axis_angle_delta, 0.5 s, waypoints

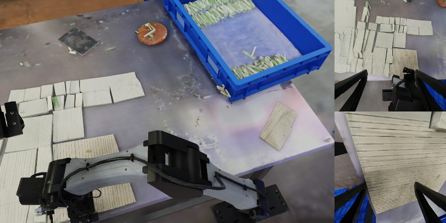R 168 179 33, 21 -2 -98, 98 -6 21, 98. L 271 289 306, 44 -3 -90, -2 -100 2, 98. Camera -109 31 813, 52 -17 -84, -31 -95 0

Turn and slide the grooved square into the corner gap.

right position: 0.0 -0.5 -0.7; rotation: -0.89 0.32 -0.33 0.8
left position: 0.0 0.0 0.0
